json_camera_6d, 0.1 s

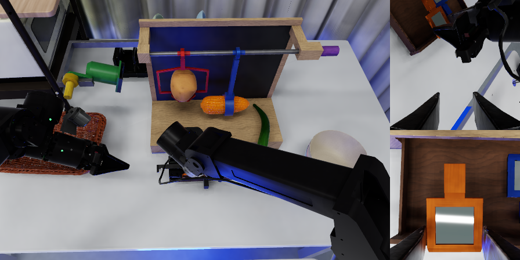R -9 101 695, -10 22 97, 99 -3 11, 43. L -159 75 570, 77 32 55, 57 3 -82, 27. Camera 699, 3 -55 -84
{"right": {"position": [-0.009, 0.101, 0.695], "rotation": [-0.055, -0.975, 0.216, 0.994, -0.032, 0.107], "gripper": 0.043}, "left": {"position": [-0.159, 0.075, 0.570], "rotation": [0.275, -0.948, 0.158, 0.573, 0.029, -0.819], "gripper": 0.027}}

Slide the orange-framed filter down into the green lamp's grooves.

{"right": {"position": [-0.014, 0.105, 0.680], "rotation": [-0.064, -0.995, 0.073, 0.969, -0.044, 0.242], "gripper": 0.031}, "left": {"position": [-0.159, 0.075, 0.570], "rotation": [0.275, -0.948, 0.159, 0.574, 0.029, -0.818], "gripper": 0.028}}
